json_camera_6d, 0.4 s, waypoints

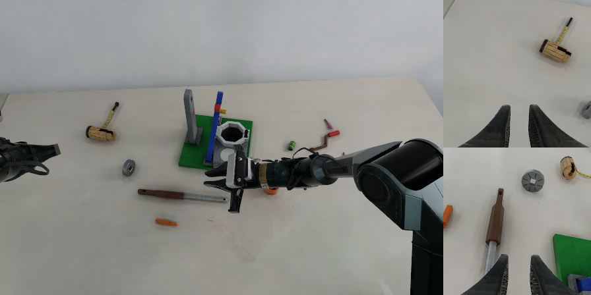R -28 77 725, -90 10 43, 9 -91 40, 20. L -382 16 568, -24 -11 97, 95 -25 20, 17. Camera 714, 0 -56 -83
{"right": {"position": [-0.028, 0.077, 0.725], "rotation": [-0.431, -0.395, -0.811, 0.091, -0.914, 0.396], "gripper": 0.020}, "left": {"position": [-0.382, 0.016, 0.568], "rotation": [-0.219, -0.962, -0.160, 0.947, -0.249, 0.203], "gripper": 0.017}}

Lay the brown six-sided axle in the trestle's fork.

{"right": {"position": [-0.038, 0.107, 0.729], "rotation": [-0.458, -0.427, -0.779, 0.093, -0.895, 0.436], "gripper": 0.020}, "left": {"position": [-0.382, 0.016, 0.568], "rotation": [-0.218, -0.963, -0.159, 0.947, -0.248, 0.204], "gripper": 0.017}}
